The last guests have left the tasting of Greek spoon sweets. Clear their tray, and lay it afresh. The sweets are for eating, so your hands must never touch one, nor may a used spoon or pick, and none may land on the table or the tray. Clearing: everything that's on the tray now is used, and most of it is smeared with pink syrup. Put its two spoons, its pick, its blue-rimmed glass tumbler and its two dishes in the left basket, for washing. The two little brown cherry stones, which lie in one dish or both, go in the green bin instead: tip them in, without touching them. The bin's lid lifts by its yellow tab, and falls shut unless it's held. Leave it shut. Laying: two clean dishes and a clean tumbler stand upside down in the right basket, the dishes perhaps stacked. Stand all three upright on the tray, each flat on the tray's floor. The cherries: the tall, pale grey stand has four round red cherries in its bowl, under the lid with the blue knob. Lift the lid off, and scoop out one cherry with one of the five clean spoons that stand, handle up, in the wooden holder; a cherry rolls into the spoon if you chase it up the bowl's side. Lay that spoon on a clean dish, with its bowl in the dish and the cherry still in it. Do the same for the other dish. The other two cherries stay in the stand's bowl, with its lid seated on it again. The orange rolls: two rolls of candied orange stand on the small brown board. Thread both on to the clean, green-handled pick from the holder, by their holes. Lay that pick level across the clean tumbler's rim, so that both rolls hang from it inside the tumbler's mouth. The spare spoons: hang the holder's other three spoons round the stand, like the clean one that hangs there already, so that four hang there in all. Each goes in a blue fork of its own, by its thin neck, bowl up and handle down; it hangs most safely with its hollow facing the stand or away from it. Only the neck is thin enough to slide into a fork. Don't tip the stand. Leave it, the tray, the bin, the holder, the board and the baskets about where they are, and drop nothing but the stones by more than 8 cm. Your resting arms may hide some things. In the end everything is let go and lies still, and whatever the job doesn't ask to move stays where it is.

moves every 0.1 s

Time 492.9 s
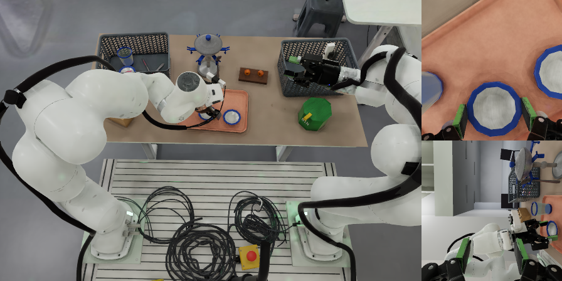C563 R564694422405499531499600500060e607625304 L497759413517595526584500446074e419631330

L501505502501500500514
L500502501500500500508
L501502500500500500508
hold
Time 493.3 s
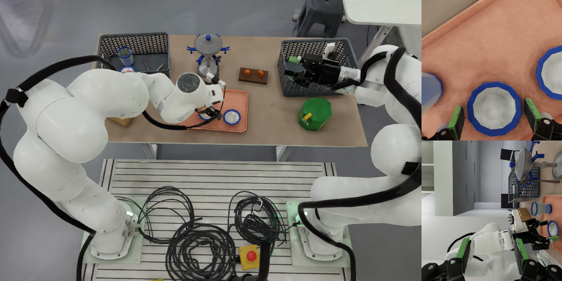C563 R564694422405499531499600500060e607625304 L497760413517595526584500446082e419631331

hold
hold
hold
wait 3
L500488500
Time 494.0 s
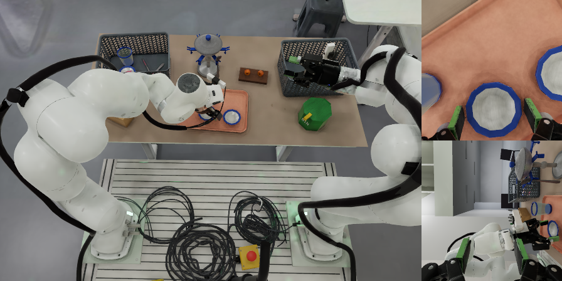C563 R564694422405499531499600500060e607625304 L497760413517595526584500446082e418631330

L500476500
L486462499496507504500
L473458497492514507500
L459466498487521509500
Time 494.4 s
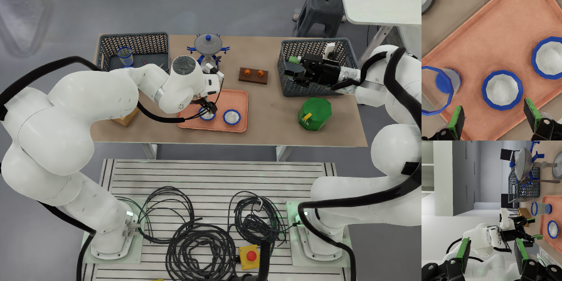C563 R564694422405499531499600500060e607625304 L490745413513597518576502435082e413629323

L453477499486525511500
L450484499485526512500
L451481500486526511500
L449479498487528510500
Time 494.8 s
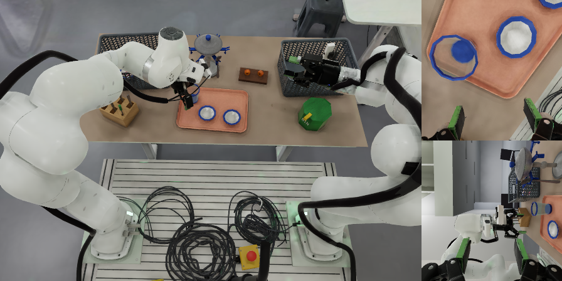C563 R564694422405499531499600500060e607625304 L469738413498600496545497411082e409628321

L446479499489529509500
L443478500494530506460
L443477500497531503460
L442477498501531499460
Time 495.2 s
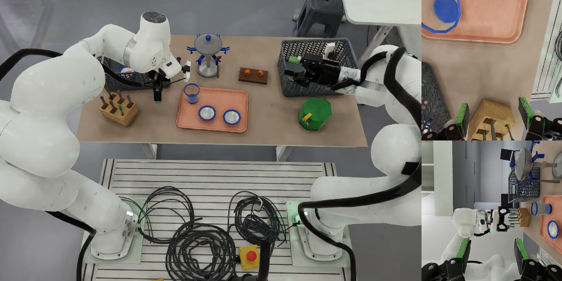C563 R564694422405499531499600500060e607625304 L445729415487599492502492400065e404627316

L441479497503531497460
L444482499504529495467
L447485499503528495477
L463497500502521496486
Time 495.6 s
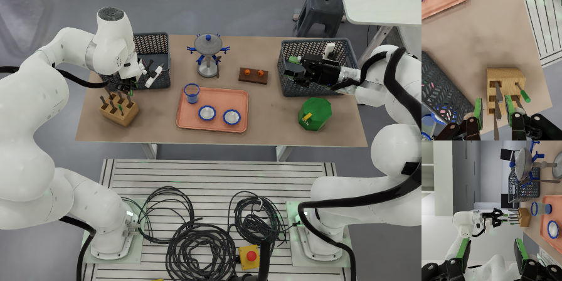C563 R564694422405499531499600500060e607625304 L425722415491600501465497406032e395628303

L476507499502513497495
L492509499501506499500
L498503499
L501497499
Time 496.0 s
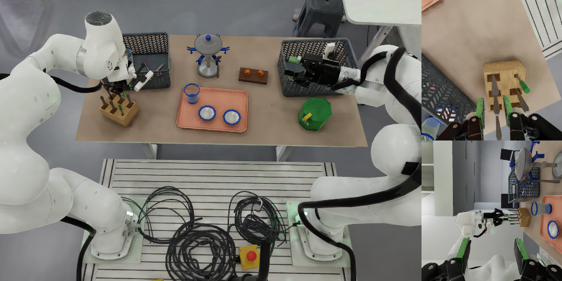C563 R564694422405499531499600500060e607625304 L419724416494600503455500411027e392628300

L501499498
L500500498
L500500498
hold
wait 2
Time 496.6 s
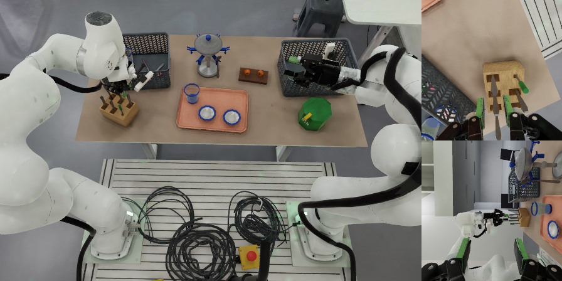C563 R564694422405499531499600500060e607625304 L419723415493600503454500411027e392628300

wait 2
L502506498500501500500
L503512496500502500500
L502516498
L501515500
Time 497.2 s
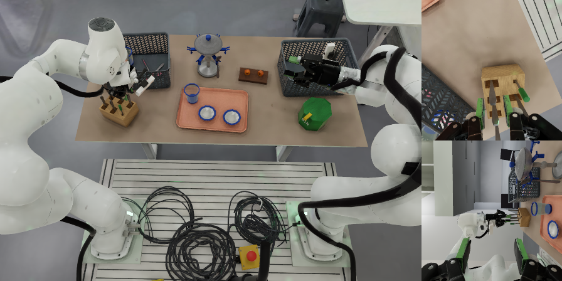C563 R564694422405499531499600500060e607625304 L419727414494600503453499412027e392628300

L500514502
L500514502
L499508502501500500473
L499503502501500500473
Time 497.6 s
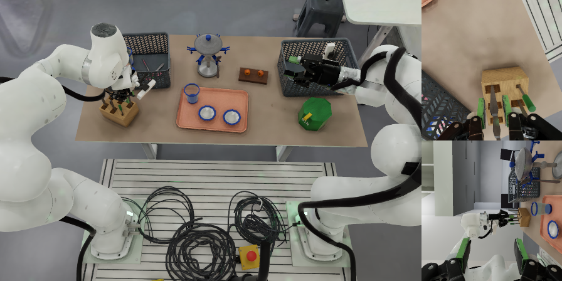C563 R564694422405499531499600500060e607625304 L420732414494600503453500412020e393628302

L499500501500500500475
L499500500500500500485
L499500501500500500489
L499500501500500500489
L500500500500500500489
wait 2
R489500501500501500491 L500488500
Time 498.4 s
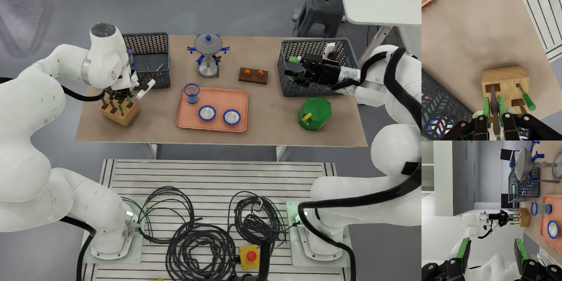C563 R564694422405499531499600500059e607625304 L419732414494600504453500412012e392628301

R478500503500501500491 L500476500
R459499505500501500492 L501460500
R451498507 L501454499
R444498509 L508455499495496497490
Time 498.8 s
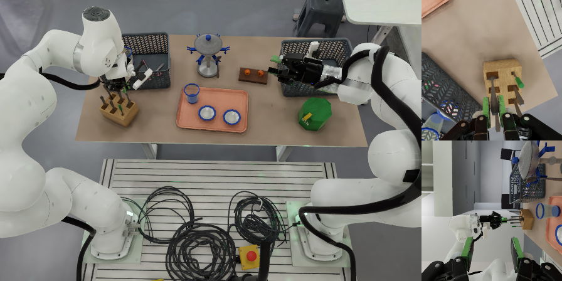C563 R547693424405499531499600500050e605625304 L420716414494600503454500411012e391628299

R443498511 L513457500491491493490
R444499511 L523472504486484488490
R446500510 L528485506483479485490
R456500507 L531495506481478483490
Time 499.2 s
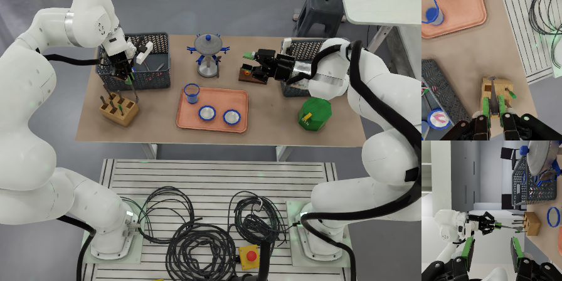C563 R524693427405500531499600500050e603625308 L428706415513598483477487404012e395627308

R463499505 L530493506482478483490
R472499504 L530491504482478483490
R474499503 L530492505482478483490
R486500502 L530493506482478483490
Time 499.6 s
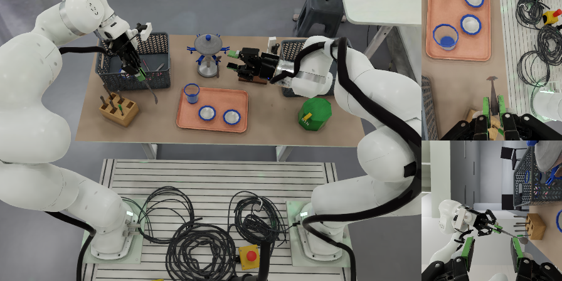C563 R513693428405500531499600500050e601626312 L440704416544584468503463407012e398628320

R496500501 L530493507482477483490
R502499501 L530492505482477483490
L529492505483478483490
L530493506483478483490
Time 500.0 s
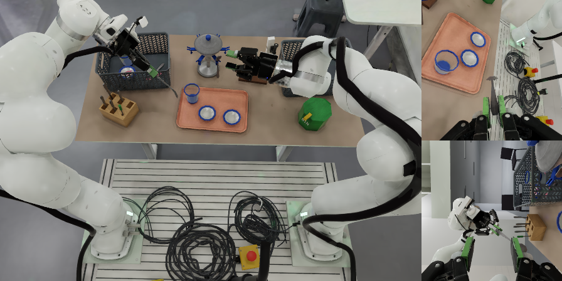C563 R512693429405500532499600500050e600626312 L452701418572562468520437425012e399628324

L530493507483477483490
L530494507482476483490
L529493506483476483490
L528492506483477483490
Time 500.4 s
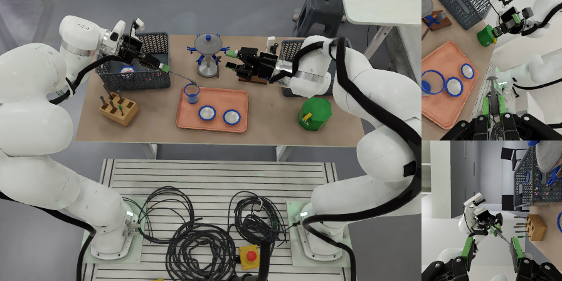C563 R512693429405499532499600500050e600626312 L464698421592535483523415453012e398628322

L529492506483477483490
L530493507483477484490
L529493507483476484490
L527493505484477485490
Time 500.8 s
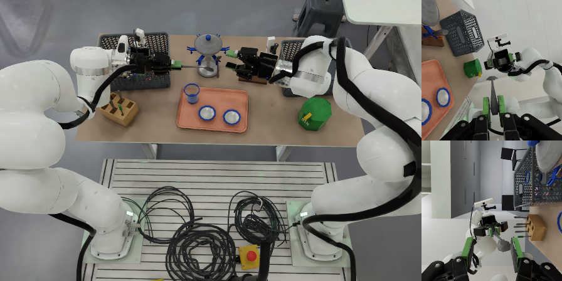C563 R512693429405499532499600500050e600626312 L475696424599511509513402483012e396627315

L525495506485479486490
L518496505489485490490
L513496504493489493490
L504497503497494496490
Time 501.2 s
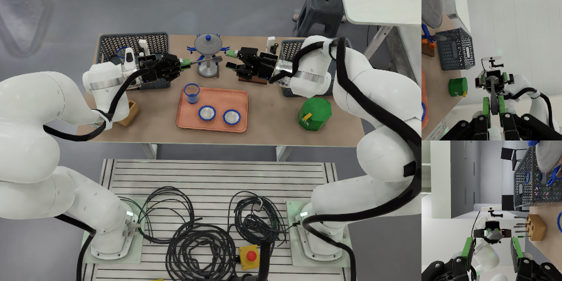C563 R512693429405499532499600500050e600626312 L482694425596501527501400499012e395627310

L502499500
hold
L499499501
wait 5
R493501501
R486502503501500499500
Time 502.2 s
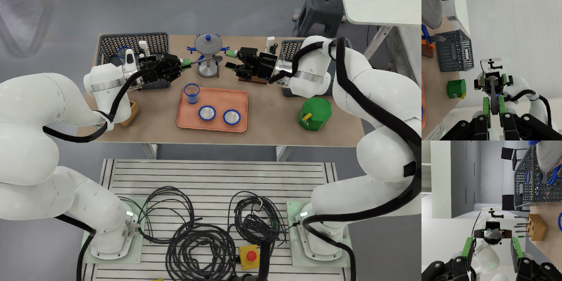C563 R512693429405499532499600500050e600626312 L482694425596500528500400500012e395627310

R482503504
R484503505
R487501503
R487501502
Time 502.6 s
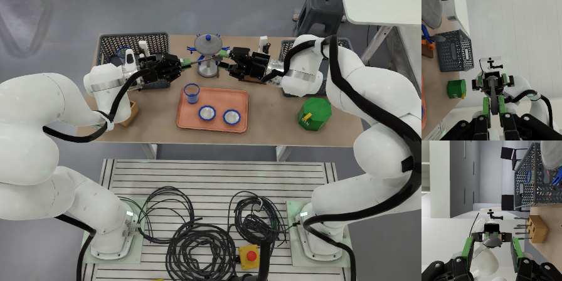C563 R505693429405500532500600500050e599626315 L482694425596500528500400500012e395627310

R491501501
R497502502
R501501502500500500460
R500501502500500500460
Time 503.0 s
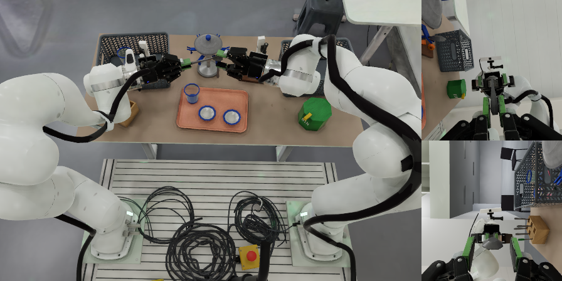C563 R504693430405500532500600500043e599626315 L482694425596500528500400500012e395627310

R499501501500500500460
R499501501500500500462
R499501501500500500471
R499500501500500500472
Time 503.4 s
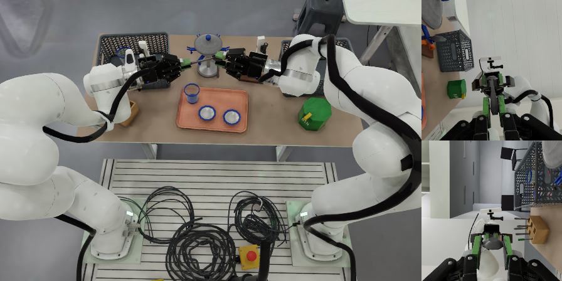C563 R503693430405500532500600500028e599626316 L482694425596500529500400500012e395627310

R500500500500500500472
hold
hold
L501499500500501500515
L500499500500501500515
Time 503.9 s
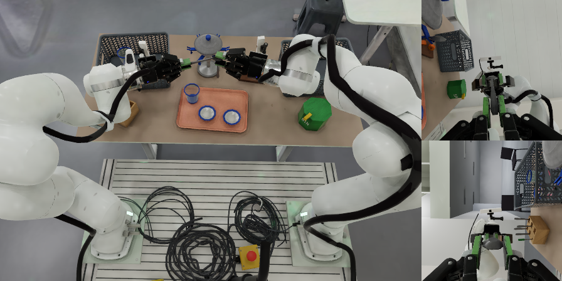C563 R503693430405500532500600500028e599626316 L482694425596500528500400499016e395627309

L488500497499500501515
L473504495498499503507
R503502501497498494490 L454507494492496509500
R506505501493496487490 L446511495486493515500
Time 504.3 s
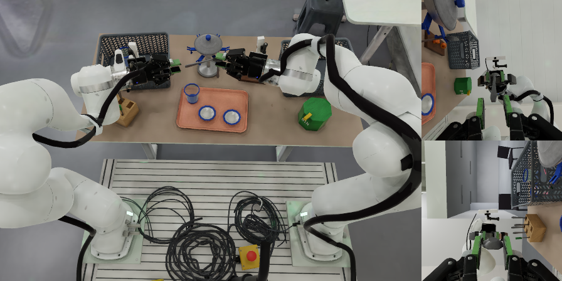C563 R504695430405506530505600497028e599626316 L470696424594510531508401508027e392628303

R502502503491495484490 L444514500482490521500
R496501504492495485490 L447516500480490523500
R492506504492495485490 L447519503479489524500
R493507506492495485490 L446518503479489524500
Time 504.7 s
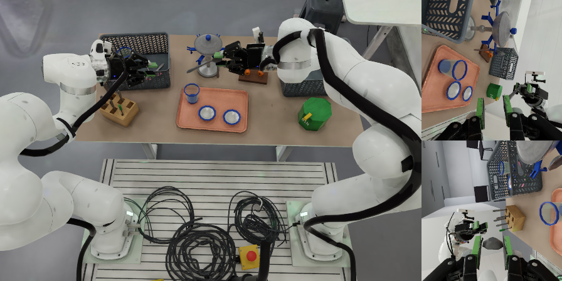C563 R503696431407530521527595487028e598626316 L447703425579549537535414538027e391630290

R493505506492495485490 L446518502479489524500
R493505506491495484490 L445518502478489524500
R493505507491495484490 L445517502478490524500
R493504507492495484490 L444517503478490524500
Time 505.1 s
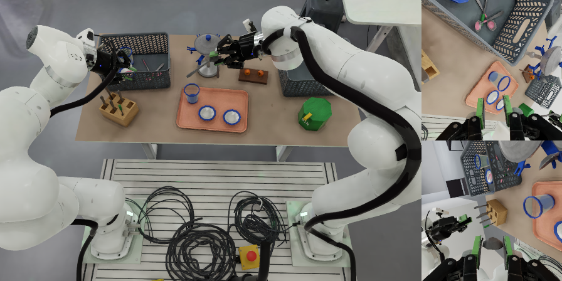C563 R500698433415551510548585479028e597628322 L425710426551582527552446566027e398629292

R493505506492495485490 L445516504479489524500
R493505506491495485490 L445516503479489524500
R492504506491495485490 L447517503480490522500
R493504507492495484490 L449518503481490521500
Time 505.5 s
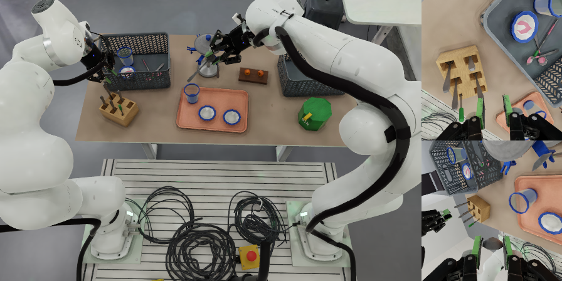C563 R497701435427569497567570473028e594631332 L403718426518598506552485584027e402627304

R489506509491495477490 L464519503487493515500
R486508512489494470490 L478519502492496510500
R480510519494499466490 L490511500497498504500
R480512523501504465490 L494504500
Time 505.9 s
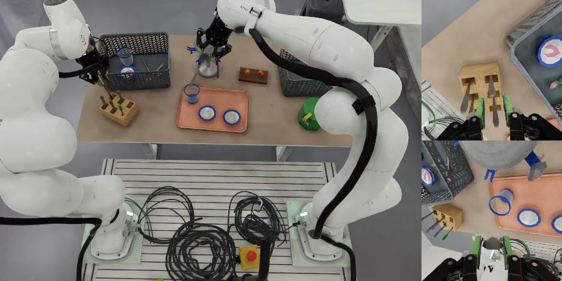C563 R491706440461591486590534471028e585641348 L395724427506600496548500588027e402627314

R479510521513509469490 L498499501
R480507519521511474490
R486509518525512478490
R488512517526512479490
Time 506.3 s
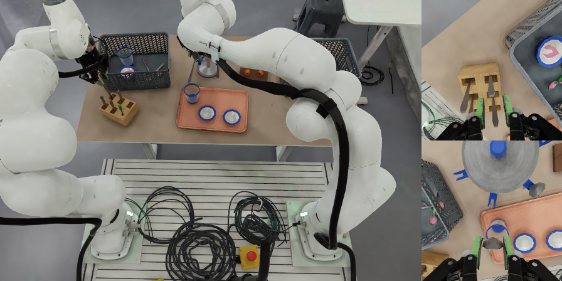C563 R484709446494599513593510464028e570649351 L395723427506600497548500588027e402627313

R491517514526512481490
R496519511525512481490
R504521511517508487490
R507522514510505492490
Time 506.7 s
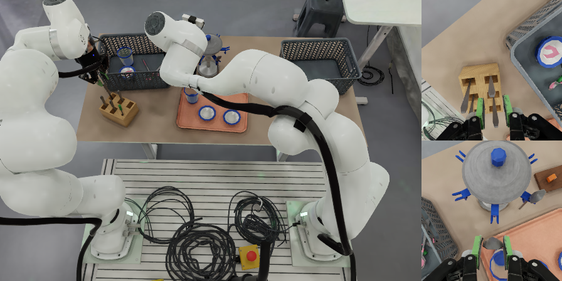C563 R482719450524587543587500451028e558655346 L395724427506600497548500588027e402627313

R509511513504503498490
R504502506
R499497498
R501498499
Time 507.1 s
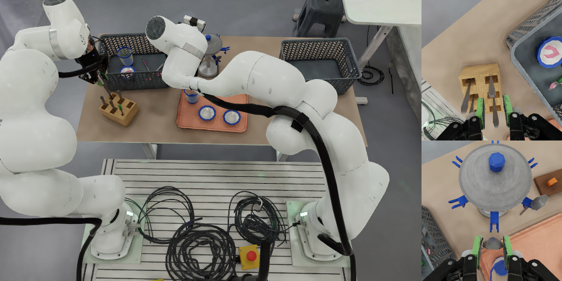C563 R483721453526586545587500450028e558656346 L395724427506600497548500588027e402627313

R502499501
hold
hold
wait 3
R502499502 L500505500
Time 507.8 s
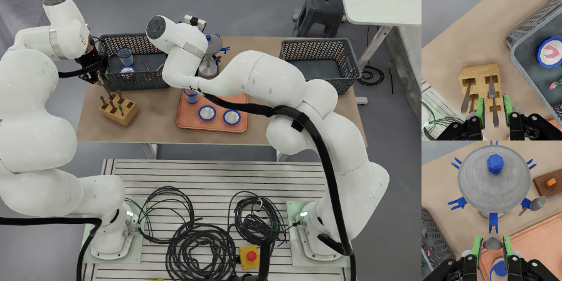C563 R484721453526585545586500450028e558656347 L395724427506600497548500588027e402627314

R504498505500499500490 L500511500
R506500508 L499516500
R505503509 L499515500
R503507506 L499513499
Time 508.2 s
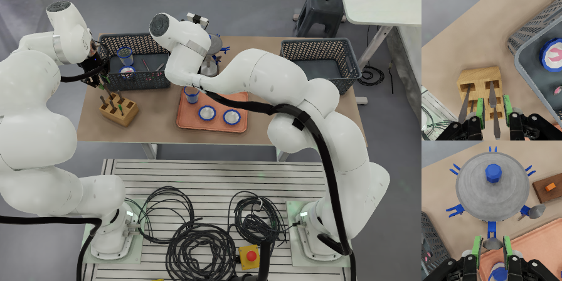C563 R486721456526585545587500450028e559655347 L395729427506600496548500588027e402627315

R500508504 L499512499
R499506502 L499508500500499500474
R500502502 L499502500500499500474
R500500501500500500514 L500499500500499500476
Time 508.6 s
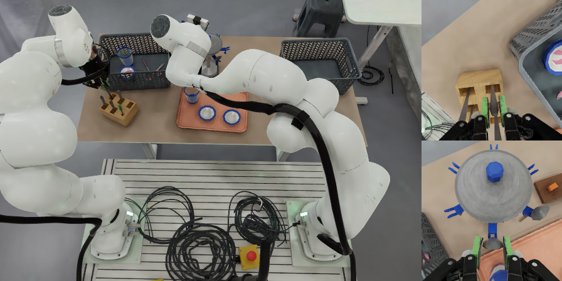C563 R486723456526586545587500450028e559656348 L394732427506600497547500588013e402627316

R500500501500500500514 L501499499500500500486
R500501501500500500514 L501499499500500500489
R500501501500500500508 L501499499500500500489
L500499499500500500489
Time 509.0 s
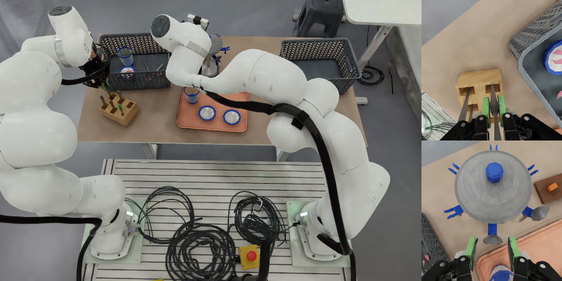C563 R486723456526585545587500450042e559656348 L394732427506600497547500588012e402627316

hold
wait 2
R498488497 L500487500
R497475495 L500475500
R505468487490496507500 L500459500
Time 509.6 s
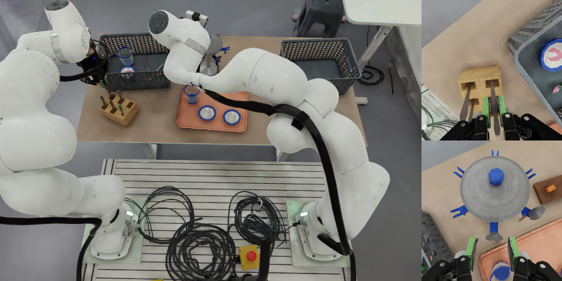C563 R485718456525585545587500451042e558656347 L394727427506600497547500588012e402627314

R514472482481492514500 L499455500
R525481485476489519500 L512455501504502495490
R525489484476488520500 L525456501508505490490
R520496481475488521500 L547472499515508482490
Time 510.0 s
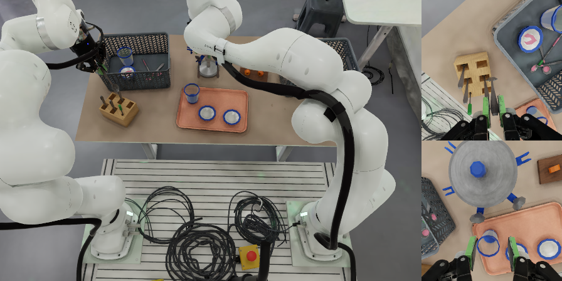C563 R493709448495599514592510463042e575644347 L402707427516599505551488585012e402627305

R522492481475489521500 L558486499520510477490
R525487480480490524508 L564497500523511475490
R524487479484491528508 L562495500522511476490
R525489478495495531507 L562490501522511475490
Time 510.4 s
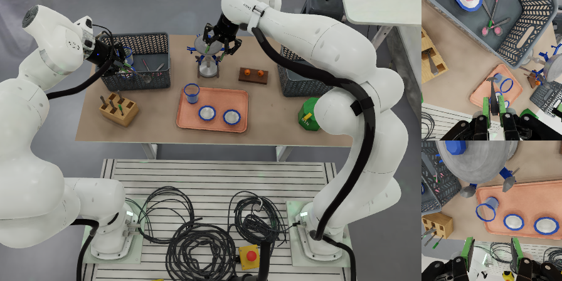C563 R503703442458590486588536471050e588638345 L428702427551582527552446566012e399629291

R524489480502499533500 L562491501522511475490
R521492481510505532500 L561493500522510475490
R517493482512507530500 L562491501522510475490
R516494486515509529500 L548492503518508480490
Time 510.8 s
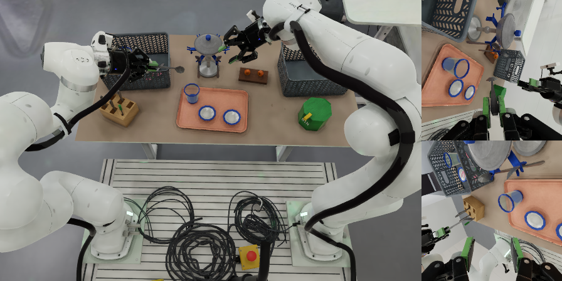C563 R512699436423563501561575475050e598628325 L453699425580549536535414538012e390630290

R515493485515509529500 L534496503513505486490
R518492486516510529500 L527495504511505489490
R518492486515510529500 L530493502511505487490
R509492487515509528500 L540495502514507483490
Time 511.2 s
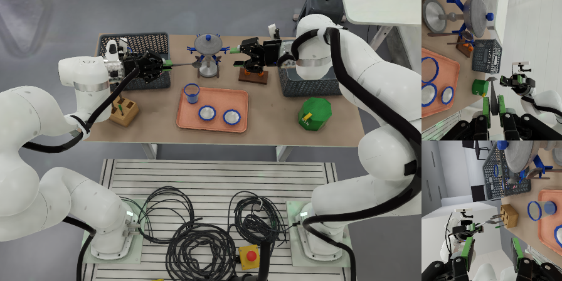C563 R518695432406524524522597488050e601626312 L467696425590526534520404520012e389629297

R502493488515508527500 L549492502518508480490
R486496491509505517500 L541495504515506484490
R476499495504503509500 L527497506511504489490
R480498499 L510495503506502495490
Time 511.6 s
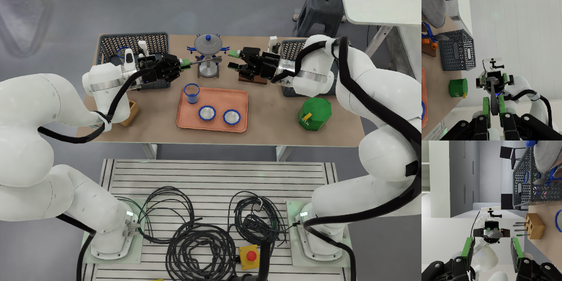C563 R513693429405500531500600499050e601626312 L482694425596501528501400501012e393627309

R493500500 L502498502
R504502499 L498501502
R500500497
R498501496
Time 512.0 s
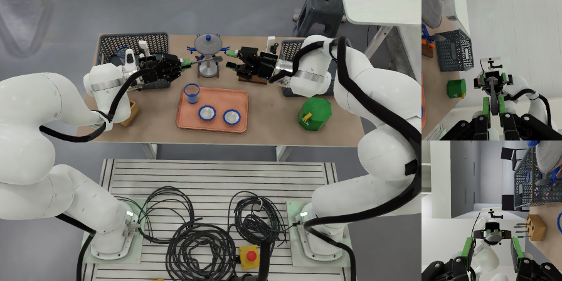C563 R512693429405499532499600500050e601626313 L482694425596500528500400500012e393627310

hold
hold
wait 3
R493501501
R486502501
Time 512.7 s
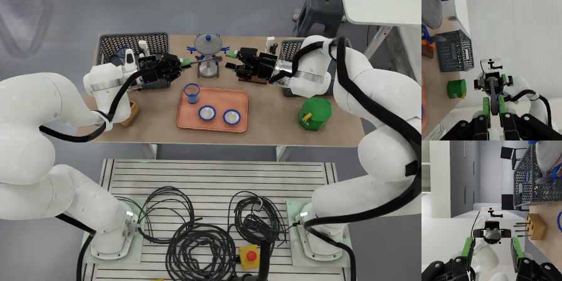C563 R511693428405500531500600499050e601626313 L482694425596500528501400500012e393627310

R483502502
R484502503
R487501503
R487500502
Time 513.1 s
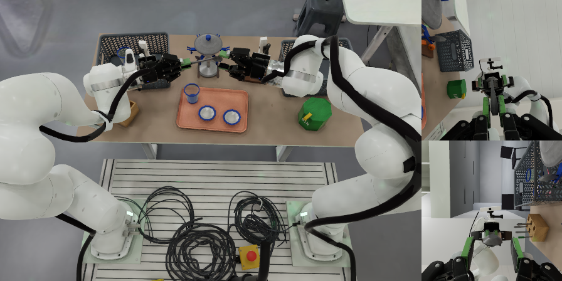C563 R505693429405500531500600499050e600626315 L482694425596500528500400500012e393627310

R492501502
R497500502
R500500502500500500460
R499500502501500500460
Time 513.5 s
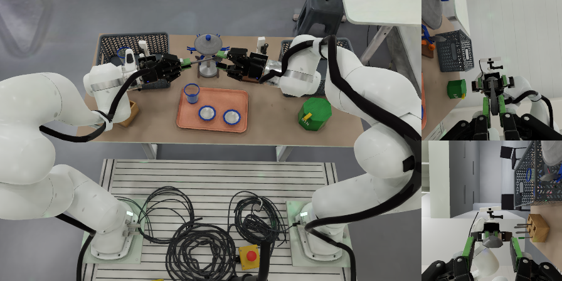C563 R504693429405500531500600499048e599626315 L482694425596500528501400500012e393627310

R499500502500500500460
R499501502500500500462
R500501501500500500471
R500500501500500500472
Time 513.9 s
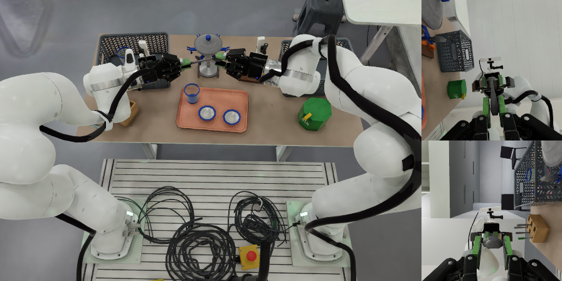C563 R504693429405500531500600499028e599626316 L482694425596500529501400500012e393627310

R500500500500500500472
R500500500500500500472
L500499500500500500515
L500499500500500500515
L487500496499499501515
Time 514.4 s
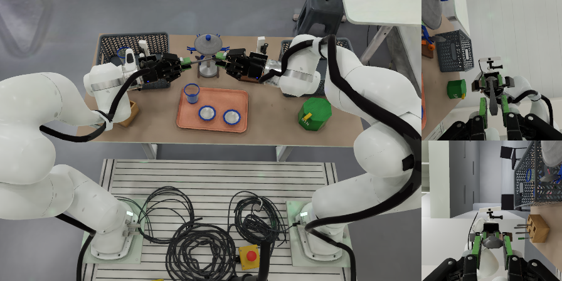C563 R504693429405500531500600499028e599626316 L482694425596501529501400500024e393628309

L474502493498498502507
R508503504505496496490 L457508490492495510500
R517506508510492492490 L451512491486491517500
R520509519516487488490 L452514495482488523500
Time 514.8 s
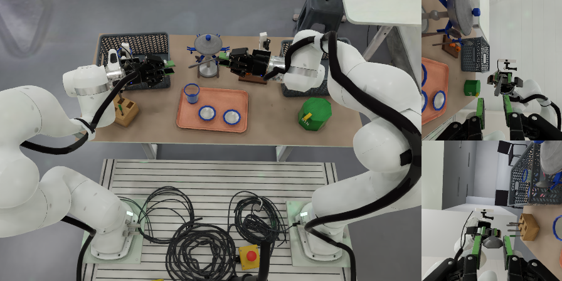C563 R508695431403505524508599511028e600627319 L465698423591521537517402514027e387629297

R515512525520483484490 L458515494481488524500
R509513529521481482490 L468516497485491520500
R510512530522481482490 L475510498489493515500
R511512528522481483490 L479510498490494512500
